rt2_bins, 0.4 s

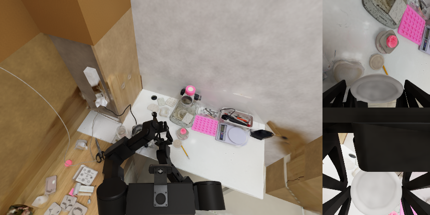R 441 -28 188, 100 -4 0, -3 -86 52, 67. L 455 -22 196, 27 -50 -82, -3 -86 51, 82. Camera -99 7 1268, 57 -2 -82, -2 -100 1

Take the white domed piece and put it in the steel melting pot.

0 128 128 128 128 128 128 125 127 127 127 128 128 128 48
